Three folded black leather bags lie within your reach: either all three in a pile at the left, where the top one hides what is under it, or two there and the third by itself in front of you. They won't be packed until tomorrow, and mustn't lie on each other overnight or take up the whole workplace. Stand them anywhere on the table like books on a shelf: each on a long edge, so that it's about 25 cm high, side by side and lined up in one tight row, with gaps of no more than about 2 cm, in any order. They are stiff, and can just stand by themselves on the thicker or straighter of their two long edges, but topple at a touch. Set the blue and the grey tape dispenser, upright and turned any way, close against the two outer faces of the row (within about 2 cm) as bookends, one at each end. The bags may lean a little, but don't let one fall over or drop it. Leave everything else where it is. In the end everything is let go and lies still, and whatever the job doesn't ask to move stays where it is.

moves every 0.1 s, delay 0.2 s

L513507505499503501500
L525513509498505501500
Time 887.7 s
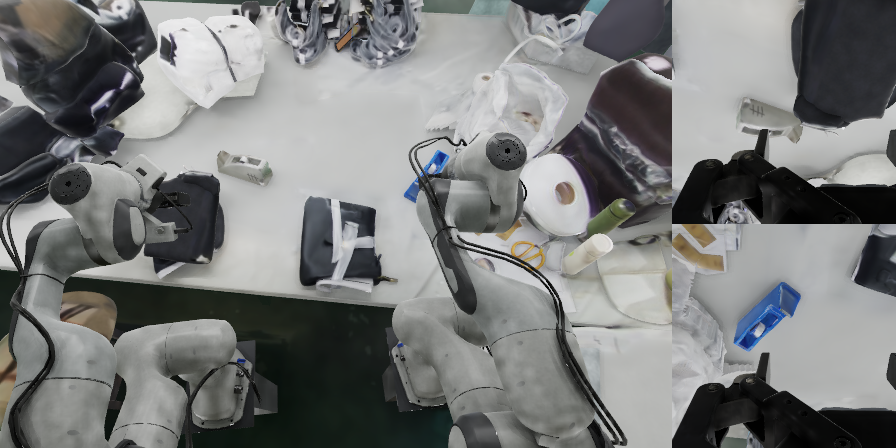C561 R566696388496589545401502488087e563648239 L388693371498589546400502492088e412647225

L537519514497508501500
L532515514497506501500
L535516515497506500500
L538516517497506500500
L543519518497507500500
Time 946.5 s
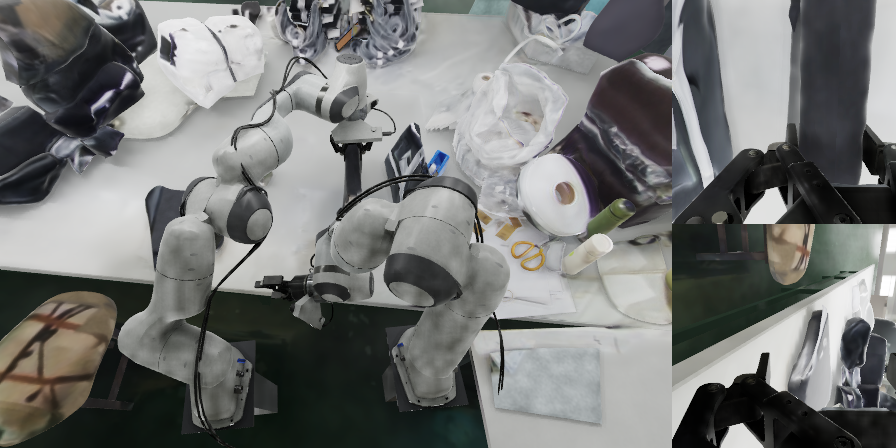C561 R437761337408538509462408503087e535626312 L508731441505599490400505498049e437662349

L501501499
hold
hold
hold
hold
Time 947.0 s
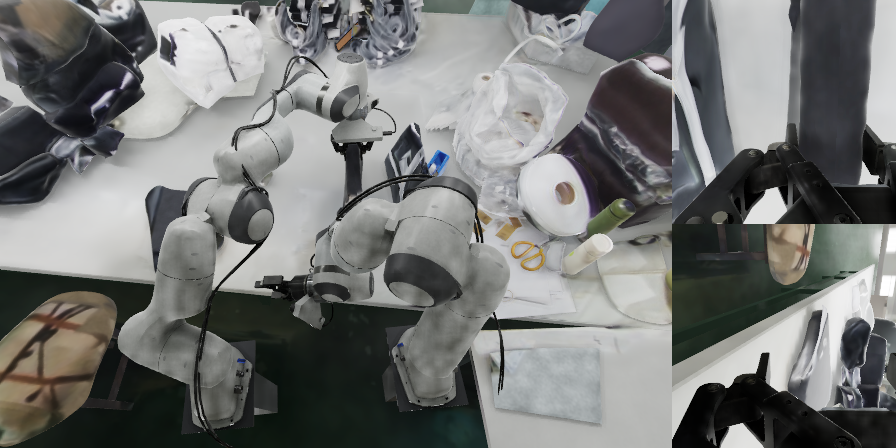C561 R437761337408538509462408503087e535626312 L508732441505599490400505498049e437663349

hold
L500505499
L499510500500499499490
L499515500
L499519500500498499490
L500522501501497499490
L500522502501497499490
L500522502502496499490
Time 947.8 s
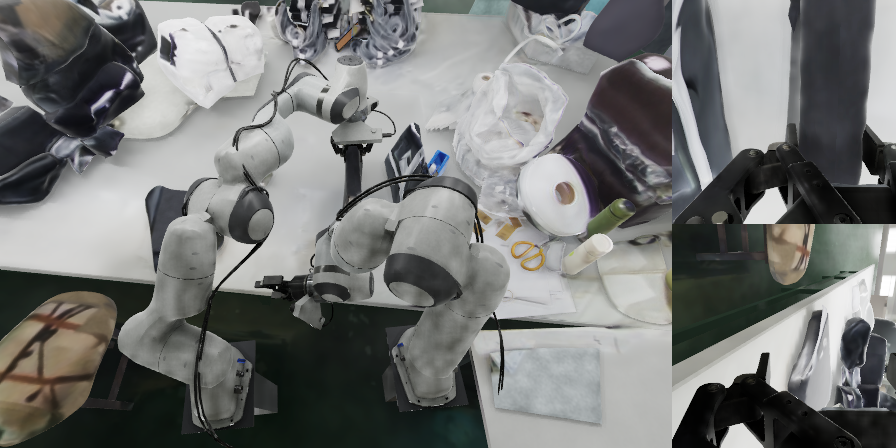C561 R437761337408538509462408503087e535626312 L508735441505599489400505498049e437663350

L500521502502496499490
L499516501502496499490
L498511500501496500490
L499509499501497500514
L499508498501497500514
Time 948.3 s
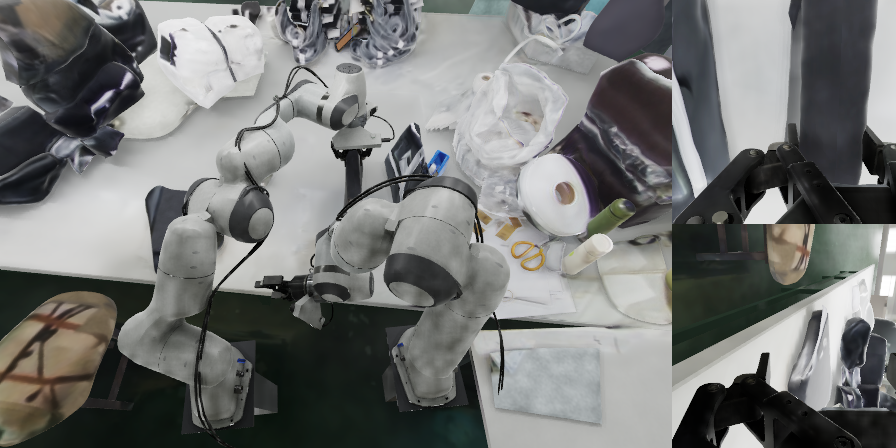C561 R437761337408538509462408503087e535626312 L508740442506599489400506497048e437664350

L500508498501497500514
L499509498501497500508
L498510496
L497509495
L496507496
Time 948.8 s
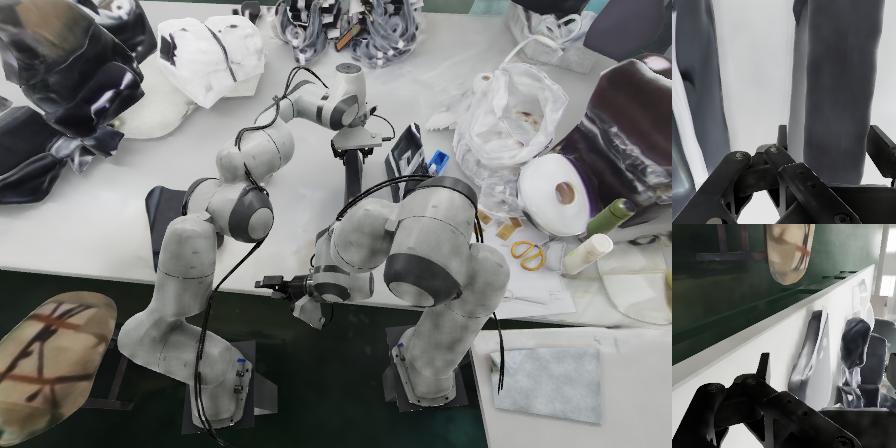C561 R437761337408538509462408503087e535626312 L509740442507599491400507495062e437664350

L496504497
L497501499
hold
hold
L501499501500500500508
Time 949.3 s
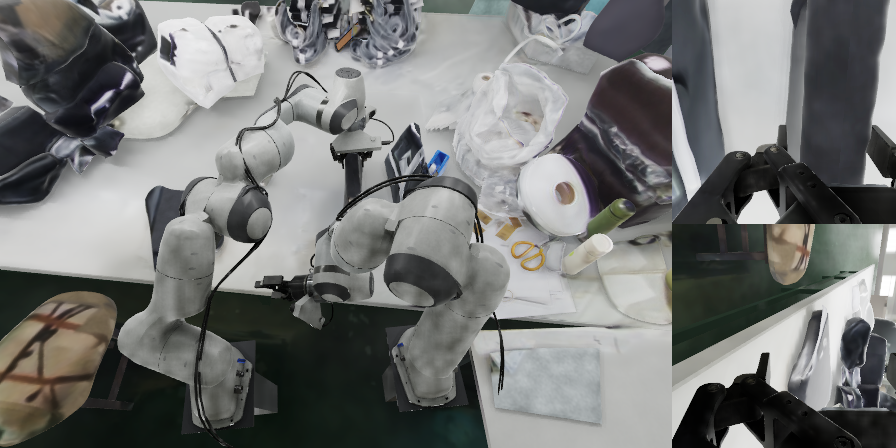C561 R437761337408538509462408503087e535626312 L508742441506599491400506494062e436662350

L501500501500500500508
L501501500500500500505
hold
hold
hold
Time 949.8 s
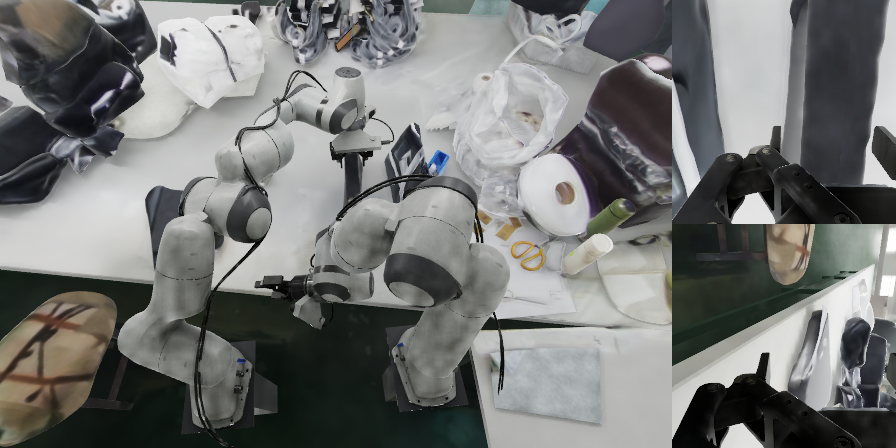C561 R437761337408538509462408503087e535626312 L508742441506599491400506494070e436662349

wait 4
L500481502500500500508
L499462503500500500508
L499442504499500500513
L497428502499501500508
L489430500499498501507
L481437499499496501500
L467461498498491501500
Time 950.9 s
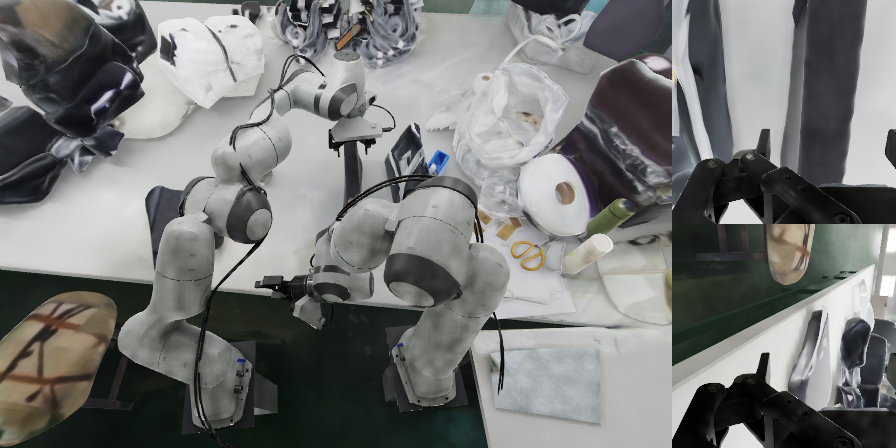C561 R437761337408538509462408503087e535626312 L507724443507599492400507493087e436660348

L457481497497488501500
L449495494497486501500
L457502493497489501500
L457503491498489501500
L456502489499488502500
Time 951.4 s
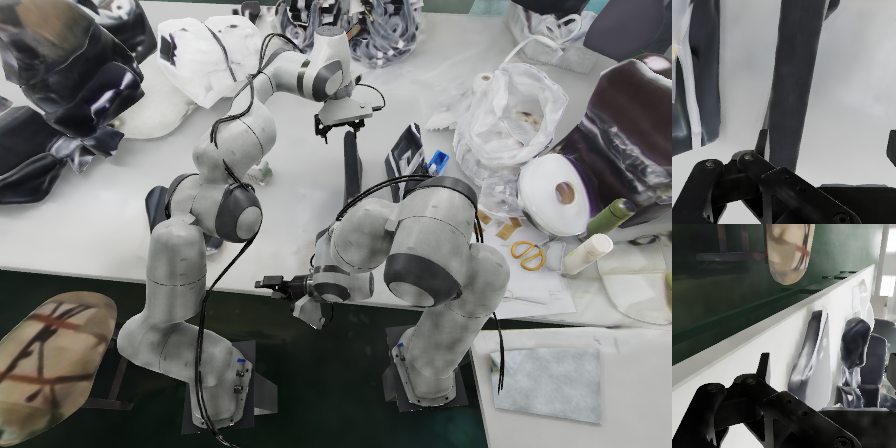C561 R437761337408538509462408503087e535626312 L495715444508599492402506480088e431653345

L452501489500486502500
L460500489500489501500
L459499489500488501500
L457500489500488501500
L453501489500486501500
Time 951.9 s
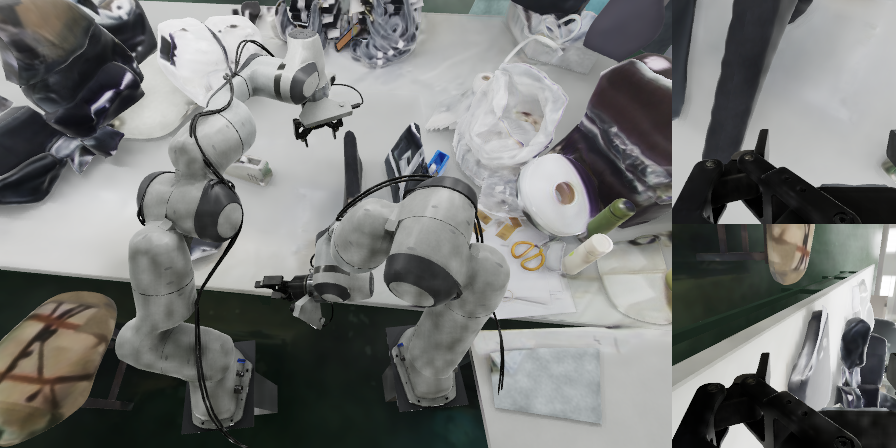C561 R437761337408538509462408503087e535626312 L480716443508599492406505465088e423645340

L462500490500489501500
L461500490500489501500
L460501490500488500500
L457502490500487500500
L465501491500490500500
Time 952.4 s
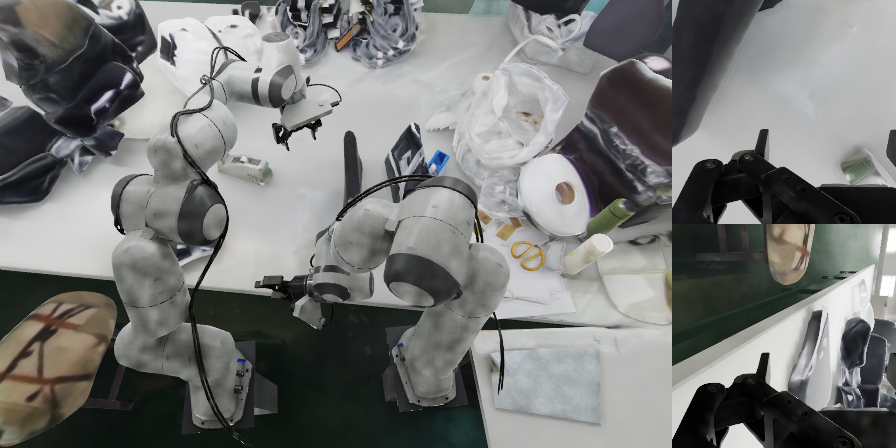C561 R437761337408538509462408503087e535626312 L464716441509599493413504451088e418638334

L463501490501489500500
L462502490501489501500
L458503490500487501500
L466502491500490500500
L465503491500490500500
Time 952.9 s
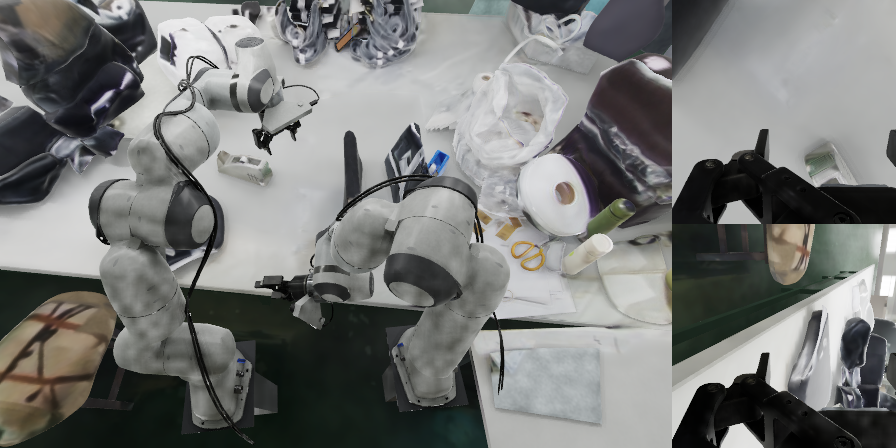C561 R437761337408538509462408503087e535626312 L448718439509599494422503438088e414634329

L464504491501490500500
L460505491501488501500
L468504492501491500500
L467504492500491500500
L465505491500490500500
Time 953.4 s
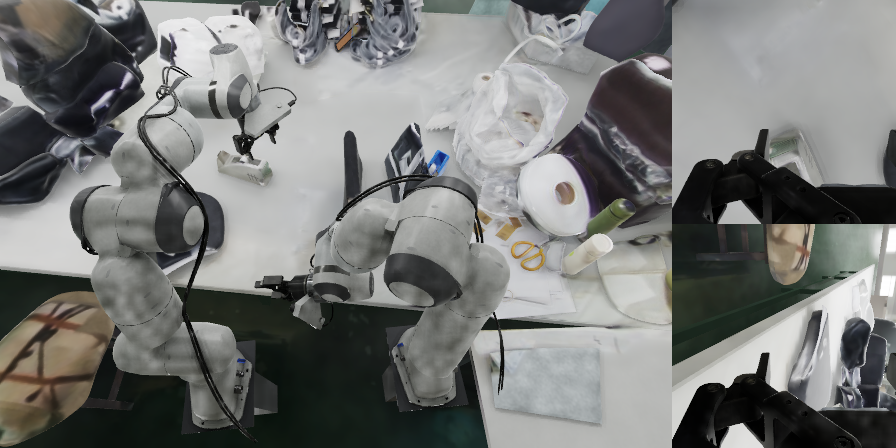C561 R437761337408538509462408503087e535626312 L433720437509599495432503427088e410632325

L461506492501489500500
L469505493501491500500
L467505492501491500500
L466505492500491501500
L462507492500490501500
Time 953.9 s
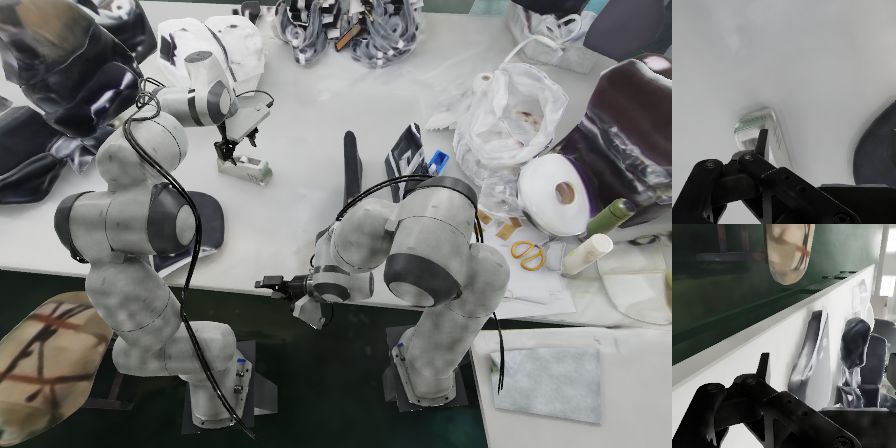C561 R437761337408538509462408503087e535626312 L419723435510599496442502418088e407630322

L470505493501492500500
L468505494501491500500
L466506493501490500500
L461506493500489501500
L470505494500492500500
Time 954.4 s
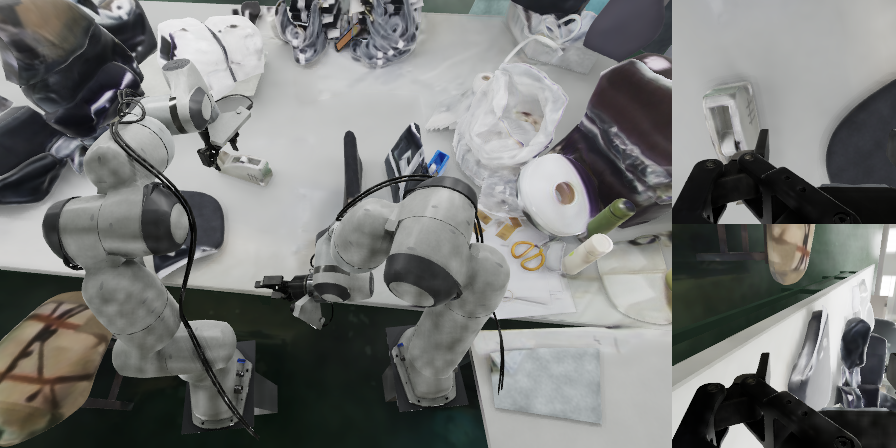C561 R437761337408538509462408503087e535626312 L404726433510599497454502411088e405629320

L469505495500492500500
L467506495501491500500
L462507495501490501500
L470505495501492500500
L469505495500491500500
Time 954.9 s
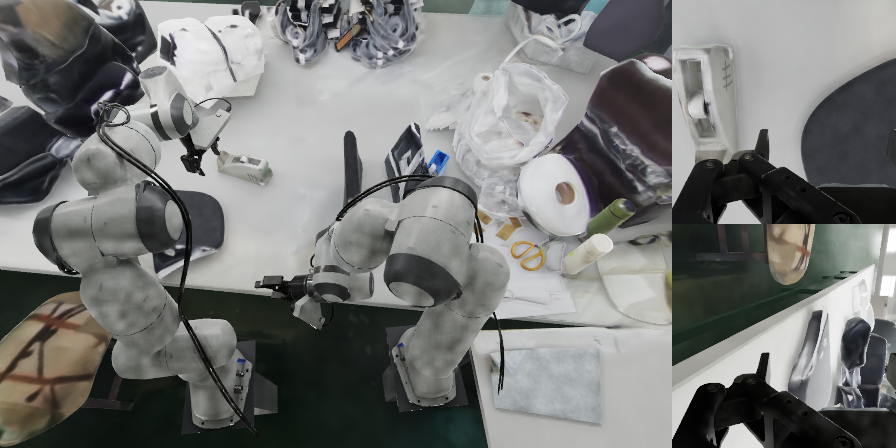C561 R437761337408538509462408503087e535626312 L389729431509600498466501406088e402629319

L467506496500491500500
L462507497500490501500
L469507498501492501500
L468509499500491500500
L466511500500491500500
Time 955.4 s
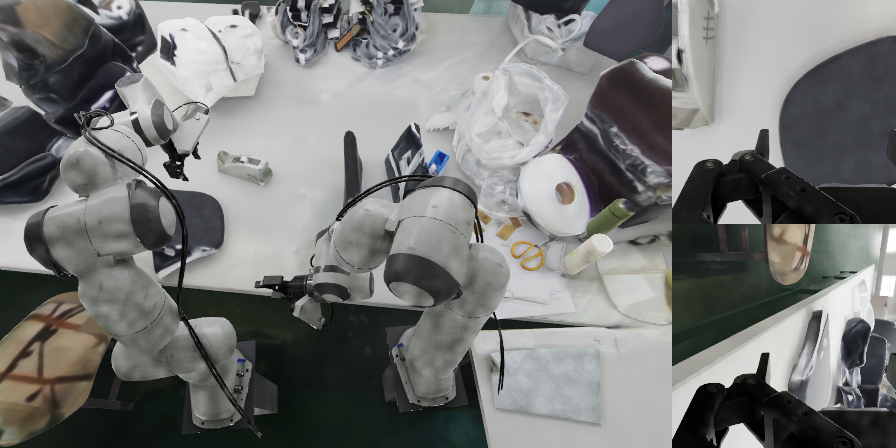C561 R437761337408538509462408503087e535626312 L375731428509600499479501402088e399629319

L461512500500490500500
L468511502500492500500
L467511502500492501500
L465510503500491501500
L460511504500490501500
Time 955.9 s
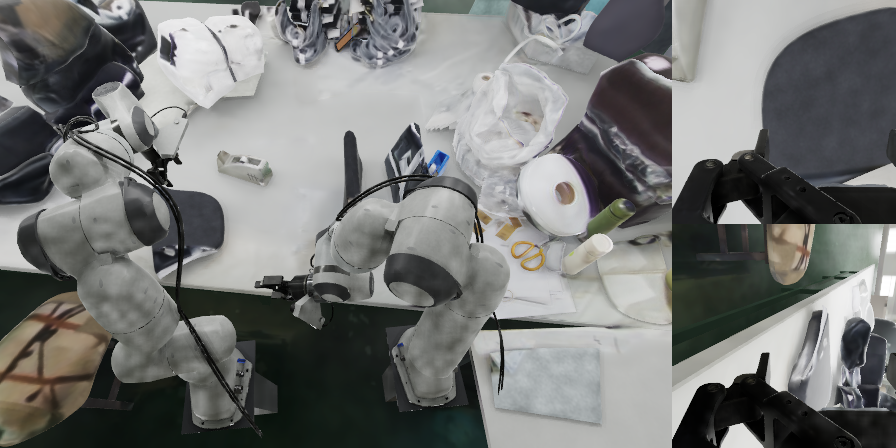C561 R437761337408538509462408503087e535626312 L361735425509600500492501400088e396630320

L467509505500492500500
L465509506500491500500
L462509507500491500500
L457510507499490501500
L465509508499492501500
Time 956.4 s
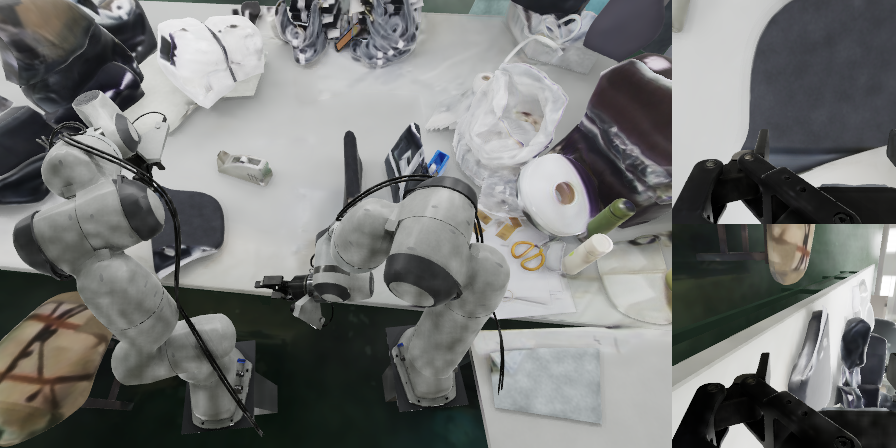C561 R437761337408538509462408503087e535626312 L347738422508600502505501400088e393631322

L463510508499492501500
L462510509500491500500
L457511508500490500500
L464510508500492500500
L462512507499492501500
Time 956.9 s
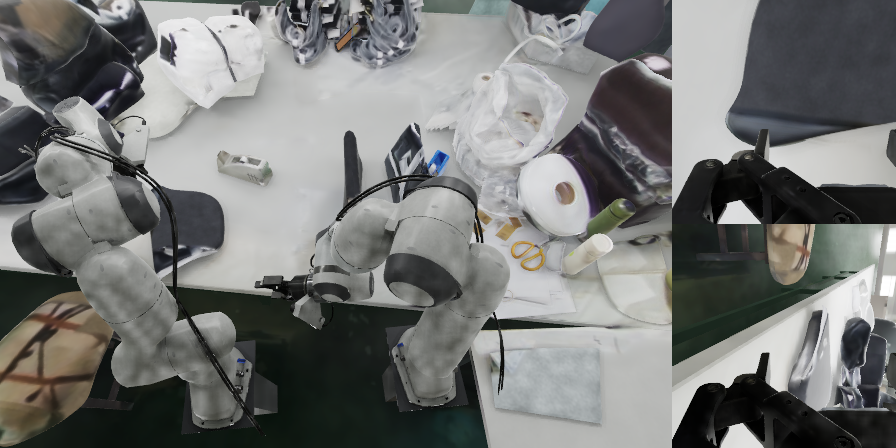C561 R437761337408538509462408503087e535626312 L333741420508600502519501402088e389634325

L461513507499492501500
L459514506499492501500
L458519503500493501500
L457523499500494500500
L460525498500496500500
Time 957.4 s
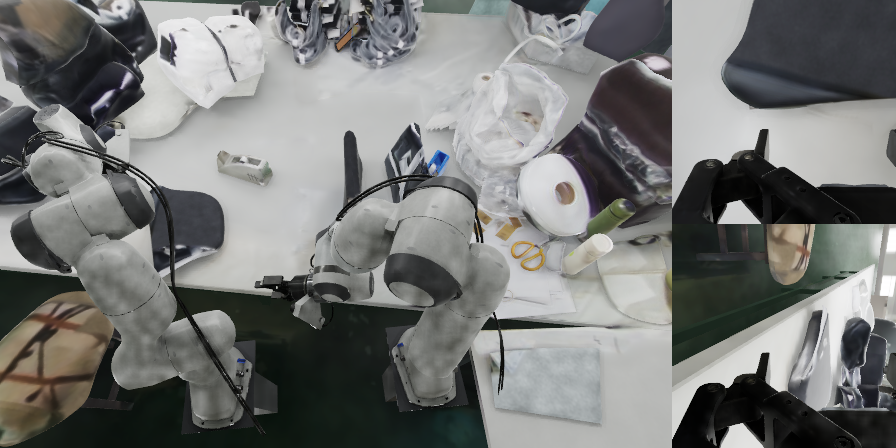C561 R437761337408538509462408503087e535626312 L318745418507600503531501405088e384638328

L466527496
L473526496
L479524497
L484520499500503500500
L493517501500504500500
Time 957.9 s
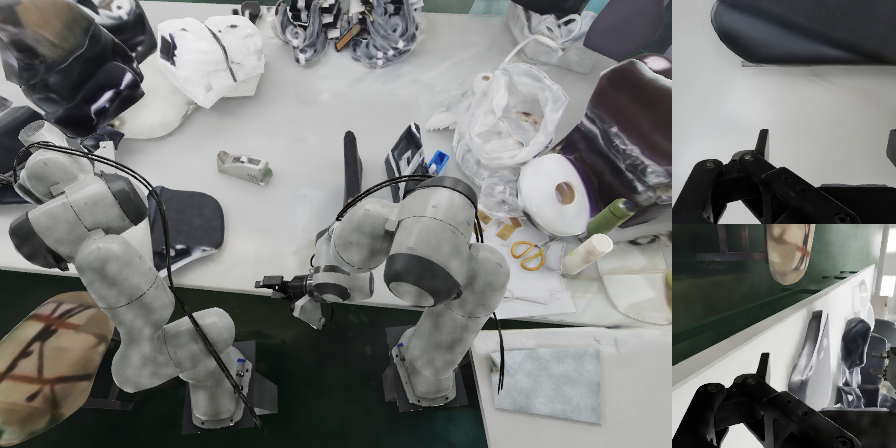C561 R437761337408538509462408503087e535626312 L307754412507600503537500407088e379642331

L500514503500504500500
L504512504500504500500
L507511503501504500500
L509510503501504500500
L510510502501504500500
